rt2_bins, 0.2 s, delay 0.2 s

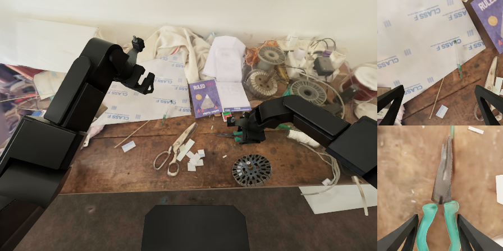R 504 -170 13, 1 26 -96, 100 -2 0, 52. L 611 201 183, 32 -15 -94, -44 -90 0, 99. Base. Camera 218 27 600, 49 1 -87, 1 -100 -1

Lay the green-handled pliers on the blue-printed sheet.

0 128 129 128 128 127 128 158 128 128 128 128 128 128 2 128 128 128
